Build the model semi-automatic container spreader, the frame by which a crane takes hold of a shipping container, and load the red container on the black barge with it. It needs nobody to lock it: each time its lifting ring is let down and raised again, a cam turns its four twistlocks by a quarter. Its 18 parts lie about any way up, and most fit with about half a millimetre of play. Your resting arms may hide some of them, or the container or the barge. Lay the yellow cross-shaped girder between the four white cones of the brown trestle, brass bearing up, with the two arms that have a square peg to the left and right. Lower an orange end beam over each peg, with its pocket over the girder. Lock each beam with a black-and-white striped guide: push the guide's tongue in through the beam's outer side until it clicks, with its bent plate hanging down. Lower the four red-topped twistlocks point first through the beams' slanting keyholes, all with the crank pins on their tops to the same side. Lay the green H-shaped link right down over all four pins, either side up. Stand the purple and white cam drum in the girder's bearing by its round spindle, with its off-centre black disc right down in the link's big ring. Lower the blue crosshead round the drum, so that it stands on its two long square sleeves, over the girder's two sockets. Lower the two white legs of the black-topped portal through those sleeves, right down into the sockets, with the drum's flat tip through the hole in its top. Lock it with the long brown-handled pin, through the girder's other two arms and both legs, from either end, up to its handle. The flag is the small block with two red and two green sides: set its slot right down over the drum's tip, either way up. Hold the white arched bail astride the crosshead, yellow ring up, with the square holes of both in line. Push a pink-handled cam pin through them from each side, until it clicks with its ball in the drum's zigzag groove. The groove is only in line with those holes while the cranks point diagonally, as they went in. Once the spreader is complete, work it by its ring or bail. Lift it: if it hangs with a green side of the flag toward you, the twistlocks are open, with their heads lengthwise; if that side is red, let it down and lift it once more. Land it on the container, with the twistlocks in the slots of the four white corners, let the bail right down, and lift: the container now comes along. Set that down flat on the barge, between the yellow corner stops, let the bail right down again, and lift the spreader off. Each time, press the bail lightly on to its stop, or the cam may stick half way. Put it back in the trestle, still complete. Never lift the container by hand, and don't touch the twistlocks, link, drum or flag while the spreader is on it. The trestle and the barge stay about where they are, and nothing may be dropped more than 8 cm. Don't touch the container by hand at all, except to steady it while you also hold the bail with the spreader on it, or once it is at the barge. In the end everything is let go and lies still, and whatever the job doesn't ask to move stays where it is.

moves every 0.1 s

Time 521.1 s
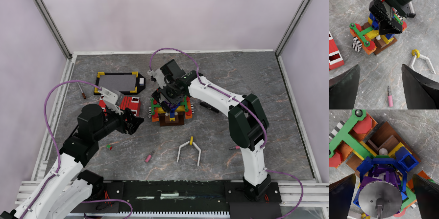C560 R498716385462586533565500576084 L467686354563532571578471444060

R523448483506498505500
R529429483509496507500
R546440495508492504460
R560462507504489500460
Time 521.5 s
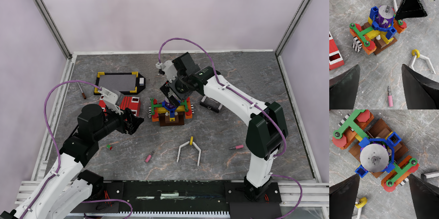C560 R506698384455580541564497577059 L467686354563532571578471444060

R569496519502488497460
R570521525500487495482
R566533520501486497487
R560537517502486499500
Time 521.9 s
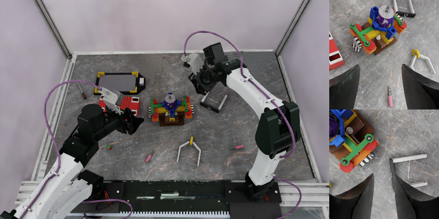C560 R531702393456581539561494579028 L467686354563532571578471444060

R546546512502488500500
R533551509502490501500
R518549499499491501500
R511546489495493501500
